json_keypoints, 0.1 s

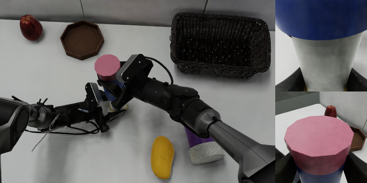R 391 78 213, 46 81 -36, 87 -50 0, 58. L 387 69 25, 41 -82 -39, -90 -44 -1, 48. Camera 16 -16 951, 41 3 -91, 7 -100 0
{"right": {"points": [335.2, -19.2, 256.5, 357.0, 97.2, 213.0, 424.5, 58.5, 213.0]}, "left": {"points": [337.9, 167.6, 72.0, 356.6, 53.6, 25.0, 417.4, 83.6, 25.5]}}

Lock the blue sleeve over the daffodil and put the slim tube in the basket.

{"right": {"points": [333.2, -23.0, 255.2, 361.0, 90.9, 212.8, 419.0, 56.9, 212.7]}, "left": {"points": [337.8, 167.5, 71.9, 361.4, 55.8, 25.1, 412.3, 80.8, 25.5]}}
